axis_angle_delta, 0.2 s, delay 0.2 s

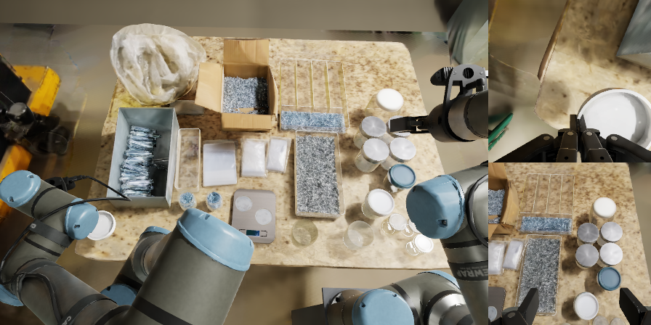R 379 -359 412, 47 -1 -88, 1 -100 1, 88. L 218 480 92, 0 0 -100, 34 -94 0, 3. Camera -14 20 1003, 45 0 -89, 2 -100 1

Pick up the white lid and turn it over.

left position: 0.1 -0.7 0.4; rotation: -0.99 0.13 0.01 1.1; gripper: 0.0
